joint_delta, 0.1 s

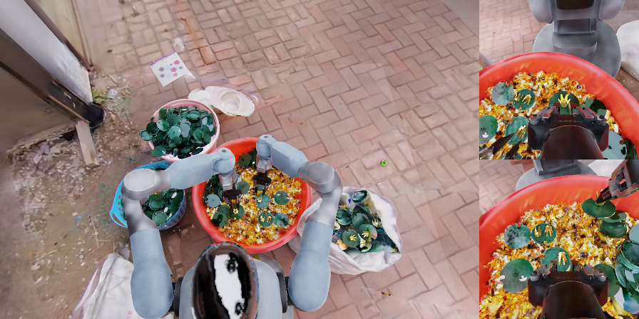R joints 24 68 -90 58 26 43 -78, 419 -138 442, -52 10 -85, 32 94 -8, 28. L joints -28 -73 81 -78 -22 -34 74, 335 -16 502, -51 -13 -85, -7 99 -11, 20. Camera 43 -36 1774, 40 -1 -92, -5 -100 -1

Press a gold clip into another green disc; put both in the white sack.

R491502479509487494531499 L460632496418465562491480
